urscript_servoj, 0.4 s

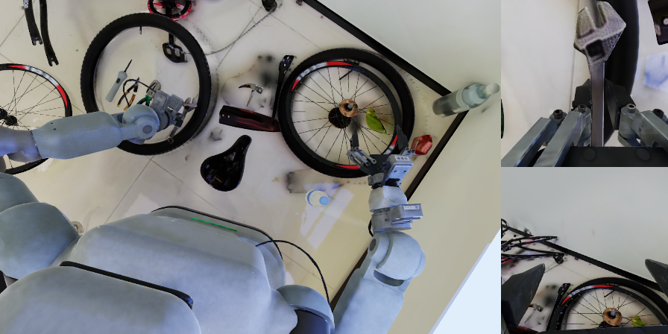R joints -101 63 70 135 40 -33 -23, 417 -328 522, 93 25 -28, 26 -97 0, 101. L joints 28 -31 50 -103 -92 28 -37, 379 235 118, 31 -9 -95, -24 -97 1, 15. Camera 209 -73 1204, 5 1 -100, 27 -96 1
servoj([-1.7593, 1.0909, 1.2301, 2.3532, 0.7004, -0.5764, -0.3988]) # right
rq_move(0) # right
servoj([0.4958, -0.5384, 0.8796, -1.7902, -1.6101, 0.4947, -0.6424]) # left
rq_move(217) # left

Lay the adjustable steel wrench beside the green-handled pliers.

servoj([0.4964, -0.5089, 0.8689, -1.5976, -1.5055, 0.5149, -0.4090]) # left
rq_move(255) # left
